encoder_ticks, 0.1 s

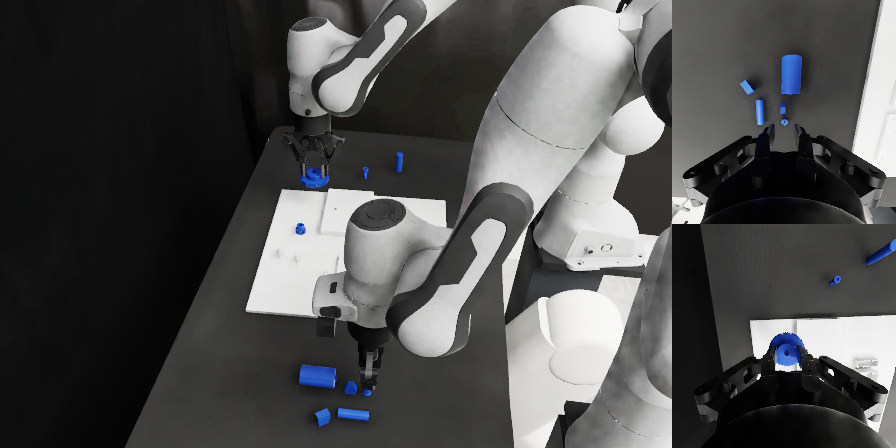R joints 8 18 -13 -125 6 143 35, 555 -298 105, -1 -1 -100, -100 -1 1, 31. L joints -16 3 6 -159 -1 162 -56, 380 187 61, 0 0 -100, 4 -100 0, 32. Camera 345 798 880, 11 -76 -64, -99 -15 0
2143,2258,1895,621,2116,3675,2450,31,1871,2084,2115,241,2036,3891,1415,32

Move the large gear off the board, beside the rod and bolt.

2122,2185,1877,525,2103,3704,2401,0,1871,2083,2115,241,2036,3891,1415,32
